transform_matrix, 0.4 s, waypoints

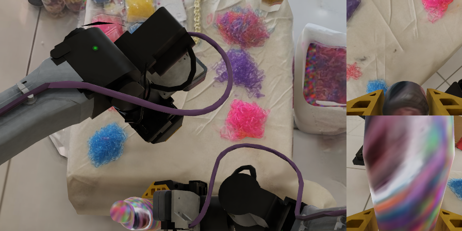R 90 57 288, -2 95 -32, 100 5 8, 47. L 235 52 359, 10 -22 -97, -72 -69 8, 38. Camera 1 3 1080, 31 3 -95, 6 -100 -1
right matrix: -0.087 0.996 -0.021 0.090 0.317 0.048 0.947 0.057 0.945 0.075 -0.320 0.288; gripper: 0.047
left matrix: 0.692 -0.715 0.099 0.235 -0.687 -0.694 -0.216 0.052 0.223 0.082 -0.971 0.359; gripper: 0.038

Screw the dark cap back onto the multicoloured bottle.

right gripper: 0.004
left matrix: 0.642 -0.749 0.162 0.135 -0.612 -0.628 -0.481 0.091 0.462 0.210 -0.862 0.454; gripper: 0.000
